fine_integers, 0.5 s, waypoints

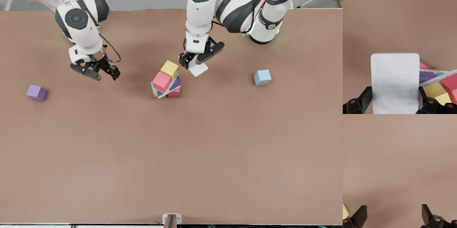R 361 -290 183, 0 -3 -100, -40 -92 3, 86. L 329 103 229, 3 -1 -100, 58 -81 2, 73. Camera 856 27 1053, -33 -2 -94, 0 100 -2
36122,-28973,18254,30460,-6312,134,8600,32899,10330,22934,29742,9602,379,7325

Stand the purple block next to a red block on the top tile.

36028,-39417,16582,30936,-5466,-100,8584,35046,1914,23203,31271,3636,-97,3255
